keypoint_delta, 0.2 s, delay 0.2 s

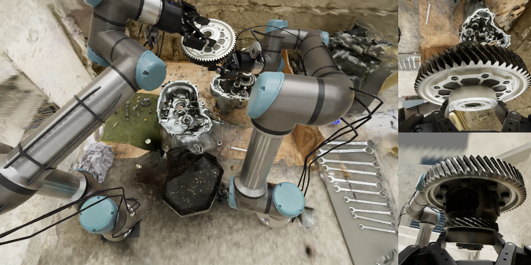R 18 515 565, -89 -38 -25, -19 -17 97, 75. L 25 413 555, 80 55 25, -20 -15 97, 74. Camera 986, -1 88 48, 100 2 0

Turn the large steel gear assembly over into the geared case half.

R499497500492493540508507459 L499499503508506462492495540
